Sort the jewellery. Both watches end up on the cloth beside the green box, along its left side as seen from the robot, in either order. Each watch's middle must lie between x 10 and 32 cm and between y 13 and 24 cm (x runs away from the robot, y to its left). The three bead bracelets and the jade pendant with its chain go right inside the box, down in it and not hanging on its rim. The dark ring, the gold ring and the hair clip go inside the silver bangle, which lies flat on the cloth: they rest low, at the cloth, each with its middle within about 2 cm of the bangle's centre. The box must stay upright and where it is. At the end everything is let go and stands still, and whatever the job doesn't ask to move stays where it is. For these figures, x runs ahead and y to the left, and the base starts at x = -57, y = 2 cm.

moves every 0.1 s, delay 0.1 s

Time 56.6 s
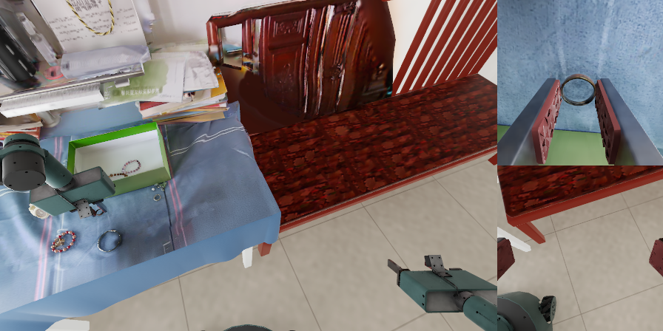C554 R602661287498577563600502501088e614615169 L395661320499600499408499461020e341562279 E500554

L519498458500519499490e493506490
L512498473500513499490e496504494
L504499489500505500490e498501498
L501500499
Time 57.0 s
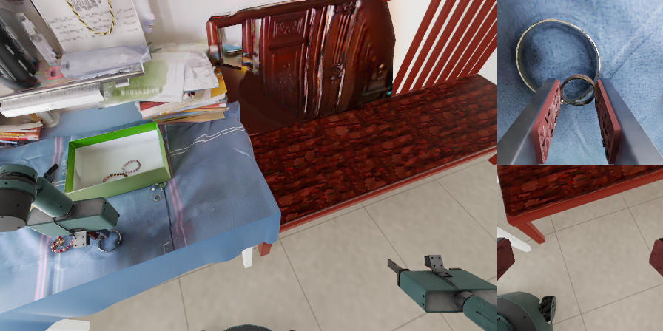C555 R602661287498577563600502501088e614615169 L402660305500600499401500484020e339564276 E500554

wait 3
L500502500
L500504500
L500504500
L500504500
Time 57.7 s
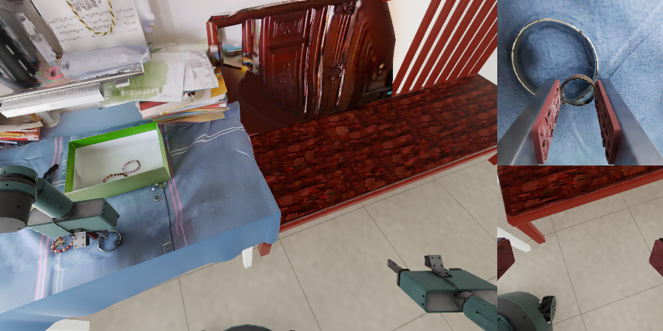C554 R602661287498577563600502501088e614615169 L401661305499600499401499484020e339564276 E500554

L500504500501500499490
L501504500
L500504500
L500503500
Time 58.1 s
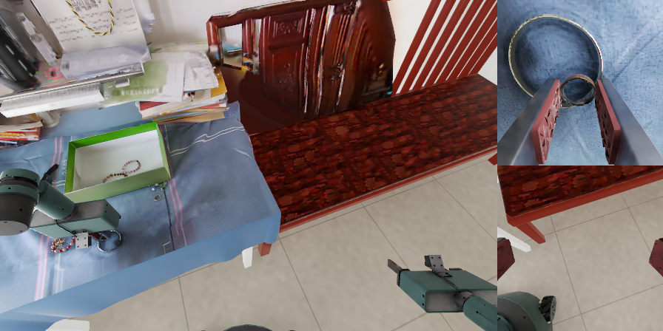C554 R602661287498577563600502501088e614615169 L402663305500600500401500484020e339565275 E500554

hold
hold
hold
L500500500500500500514
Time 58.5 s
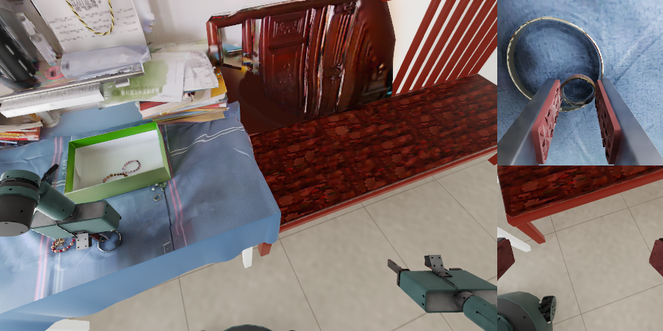C555 R602661287498577563600502501088e614615169 L402663305500600500401500484020e339565275 E500554

L500500500500500500508
hold
hold
hold
